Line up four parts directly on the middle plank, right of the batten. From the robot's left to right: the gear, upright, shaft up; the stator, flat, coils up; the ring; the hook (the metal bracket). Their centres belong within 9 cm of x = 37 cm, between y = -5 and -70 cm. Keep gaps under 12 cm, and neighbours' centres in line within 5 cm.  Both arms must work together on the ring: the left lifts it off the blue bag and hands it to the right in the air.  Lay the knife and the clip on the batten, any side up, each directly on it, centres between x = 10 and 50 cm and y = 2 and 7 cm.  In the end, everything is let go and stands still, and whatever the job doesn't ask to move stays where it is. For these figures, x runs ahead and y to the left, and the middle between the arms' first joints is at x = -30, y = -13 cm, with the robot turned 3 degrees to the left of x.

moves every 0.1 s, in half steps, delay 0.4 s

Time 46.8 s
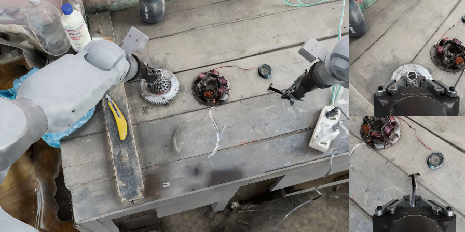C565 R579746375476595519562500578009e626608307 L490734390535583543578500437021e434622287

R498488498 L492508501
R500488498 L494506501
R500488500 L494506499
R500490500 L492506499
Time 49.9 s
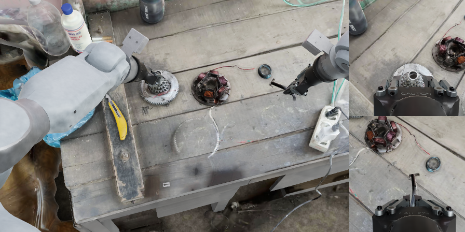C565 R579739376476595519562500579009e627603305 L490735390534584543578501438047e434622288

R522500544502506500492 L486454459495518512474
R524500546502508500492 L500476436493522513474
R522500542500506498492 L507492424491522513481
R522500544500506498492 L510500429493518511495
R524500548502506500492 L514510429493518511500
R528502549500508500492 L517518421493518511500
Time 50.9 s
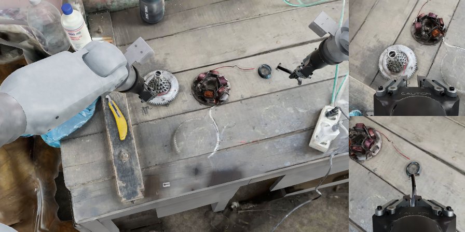C565 R584738388477595520566500575009e623606309 L487730371528591530564505423021e429609285

R521504538 L513512447495514508500
R519514530500506498492 L515510447495512508500
R518524528500508500492 L512510439495516510500e518474506
R517532530500510500492 L517514425493520511500e523470508
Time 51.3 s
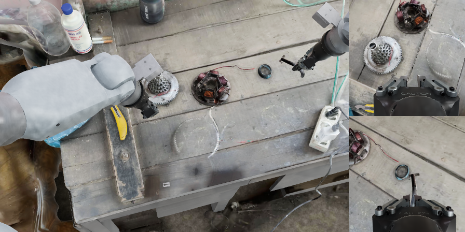C565 R588739397477595521569501572009e618611312 L489733358524594523555506417021e430603285

R516522522500506498492 L513510447495512508500
R511518517500504498492 L513512447495512508500
R509520515502506500492 L510512437495516510500
R511526511500506500492 L515514425493518511500e529478511
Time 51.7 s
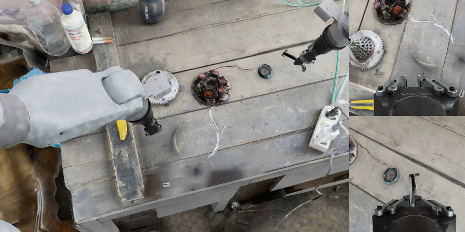C565 R591742403478595522573501569009e614617314 L491735346520596517546506412021e432600285

R509518509 L511510447495512508500e529478511
R505514507 L512514451495514508500
R506516505502504500492 L509520443495514510500
R504518502 L514522437493516509500
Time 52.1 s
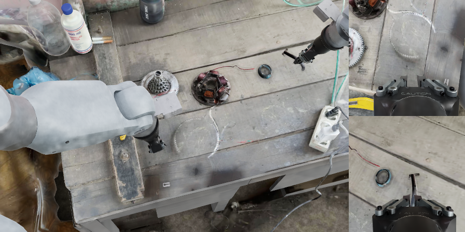C565 R593747406479595523575500566009e610623315 L492738334515598512538506407021e435597286

R504514502e488510503 L509520447493512507500
R502508502 L507524465495512506500
R506508501 L506526474495512506500
R504506500 L506524480495512508500e533508515
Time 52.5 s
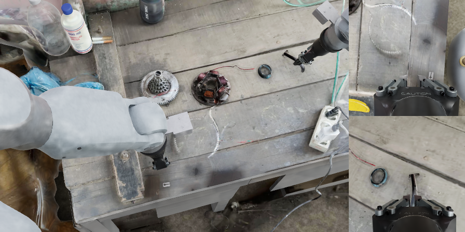C565 R593749407480595523576500565009e609626315 L494741326510599509530505405021e440595288

R502506500 L501518490497510506500e529506513
R502504500 L501516492498508504500
R502504500 L501514494500504504500
R502504500 L505510494500504504500
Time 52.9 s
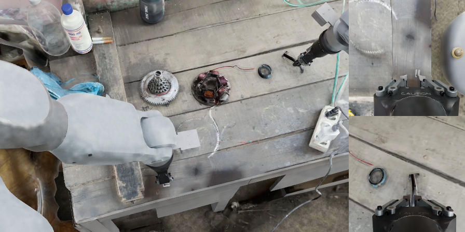C565 R594751407480595524576500565009e607628316 L495746317506600503522502402021e444597291

L503510494498504502500
L503510494498506502500
R502502500 L500510496
R500504500 L504506496500504502500
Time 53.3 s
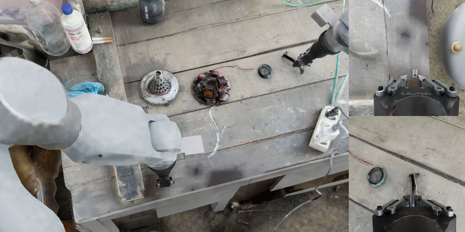C565 R594752407480595524576500565009e607629316 L495750315502600502517501401021e448599293

R500502500500502500529 L502504498
R500500500500500500529
R502500500498500500524
R502500500498500500508
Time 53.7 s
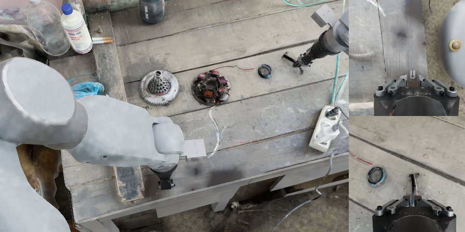C565 R594753407480595524576500565009e606629316 L495751314501600500514500401021e450600294

R504502500
R504504498
R504502498
hold
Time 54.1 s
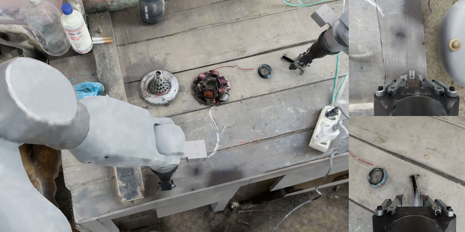C565 R593752407479595523576501564036e606629316 L496752313501600500514500401021e451600294

hold
hold
hold
hold
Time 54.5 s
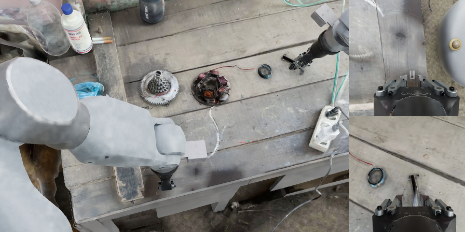C565 R593753407480595523577501564036e606630316 L496752314500600501513501401021e451600294

hold
R505482494
R507464491 L502502500
R509444485 L502506500
R506436476 L502508500
R502452480 L500504502
R496454476 L500504502
R495448465
R497446472 L500504500
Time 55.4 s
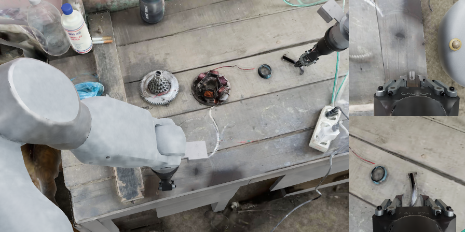C565 R596745405480595523577500564036e612620315 L496753313500600501513501401021e451601294

R493446467 L500504500500500500478
R495444461 L500504500500500500478
R497448470 L500502500500500500487
R493474483 L498502500500500500491
